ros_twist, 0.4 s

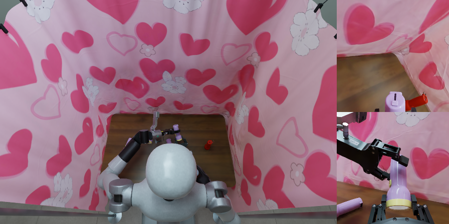R 413 -73 126, 90 38 21, 39 -92 2, 45. L 460 -44 177, 39 -82 -42, -46 -57 68, 61. Camera -90 7 1364, 51 0 -86, 1 -100 0

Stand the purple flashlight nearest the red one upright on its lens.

right_twist: {linear: {x: 0.000, y: 0.000, z: 0.000}, angular: {x: 0.00, y: 0.00, z: 0.00}}
right_gripper: {position: 0.034}
left_twist: {linear: {x: 0.000, y: -0.002, z: -0.001}, angular: {x: 0.00, y: 0.00, z: 0.01}}
left_gripper: {position: 0.041}
